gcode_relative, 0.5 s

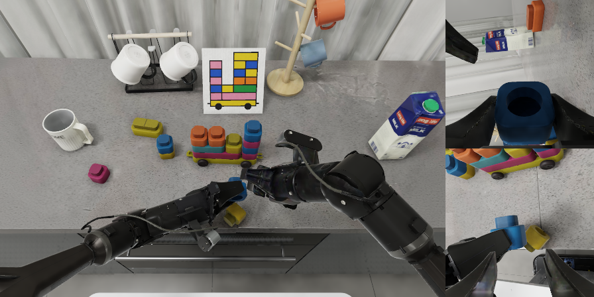R 241 -82 190, 37 38 -84, -6 -90 -44, 46. L 259 -30 123, 42 -90 -14, 3 17 -99, 41. Camera -3 5 697, 55 -1 -84, 0 -100 1

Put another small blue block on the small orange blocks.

T1 G91 G1 X0.0 Y0.0 Z0.0 A0.0 B0.0 C0.0 S46.9
T2 G91 G1 X-4.8 Y-9.3 Z3.4 A8.4 B-16.6 C-9.1 S0.0
